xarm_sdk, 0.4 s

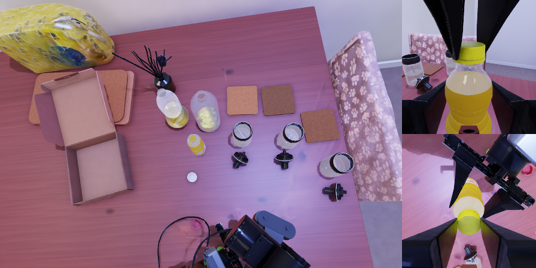R 196 -65 195, 1 4 -100, 44 90 4, 31. L 201 -71 140, 47 -88 -1, -88 -47 -1, 53. Camera 298 -5 851, 25 12 -96, 1 -99 -12
right.set_servo_cartesian([196.0, -64.9, 195.1, 177.6, -0.8, 153.8])
right.set_gripper_position(301)
left.set_servo_cartesian([201.3, -70.5, 140.5, -117.6, -89.3, -124.1])
left.set_gripper_position(511)

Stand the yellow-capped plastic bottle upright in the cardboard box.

right.set_servo_cartesian([196.3, -65.0, 194.1, 178.2, -1.5, 137.2])
right.set_gripper_position(0)
left.set_servo_cartesian([203.5, -69.5, 142.3, -59.7, -89.8, -181.4])
left.set_gripper_position(117)
